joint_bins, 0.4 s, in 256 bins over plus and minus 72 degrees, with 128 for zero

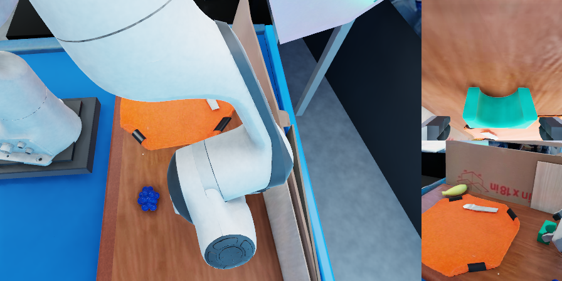R joints -23 31 -8 -130 50 119 61, 396 -133 35, -1 72 -69, -100 -2 0, 78. Camera 367 -372 631, 4 46 -89, 100 -7 1

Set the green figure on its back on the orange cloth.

128 131 129 129 130 129 127 255
